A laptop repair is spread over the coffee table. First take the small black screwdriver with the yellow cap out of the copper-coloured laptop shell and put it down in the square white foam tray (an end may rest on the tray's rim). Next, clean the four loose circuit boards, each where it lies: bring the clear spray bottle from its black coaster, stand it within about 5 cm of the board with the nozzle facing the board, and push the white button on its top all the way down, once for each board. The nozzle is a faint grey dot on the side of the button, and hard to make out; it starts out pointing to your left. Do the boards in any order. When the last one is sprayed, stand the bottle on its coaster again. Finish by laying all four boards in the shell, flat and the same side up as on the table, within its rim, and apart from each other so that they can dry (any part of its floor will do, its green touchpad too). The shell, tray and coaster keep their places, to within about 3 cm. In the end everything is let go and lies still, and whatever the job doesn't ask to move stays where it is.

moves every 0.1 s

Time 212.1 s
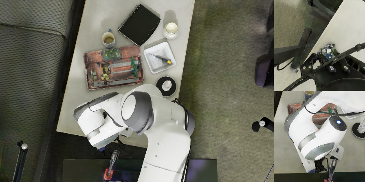C581 R465866260476597491464500593051e517711264

R499501498
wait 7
R499490500
R499478500
R501465506500494500490
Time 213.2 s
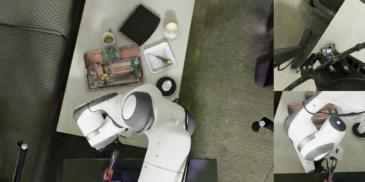C581 R464865259476596490463500593051e516709264

R504454514500488500490e474435510
R510454528500480499490e449419510
R513457537500474499490
R514465546500472498490
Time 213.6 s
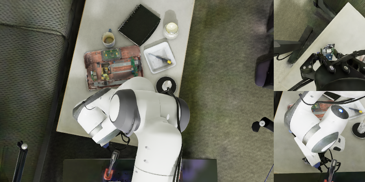C581 R467858265476596487447499585051e507696266

R511472549500471498490e420440492
R510480550500472498490e430459488
R509486551500472499490
R508491552500471500490
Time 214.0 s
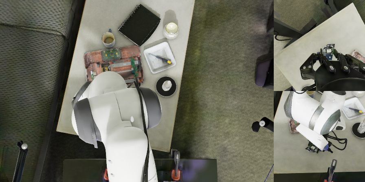C581 R470853279483597481426501567051e489684264

R509494552500471501490
R510495552500471501490
R510496553500471502490
R508497553500471502490
